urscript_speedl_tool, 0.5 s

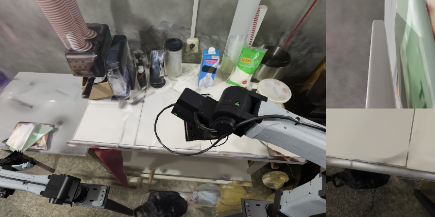R 97 484 260, -3 91 41, 100 1 7, 63. L -767 790 326, -6 8 99, 1 100 -8, 7. Camera 868, -3 81 58, 100 4 0

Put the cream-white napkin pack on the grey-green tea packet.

speedl(in_tool([0.000, 0.000, 0.000, 0.00, 0.00, 0.00]), a=5) # right
rq_move(94) # right
speedl(in_tool([-0.002, 0.033, 0.006, 0.04, 0.05, 0.06]), a=5) # left
rq_move(250) # left
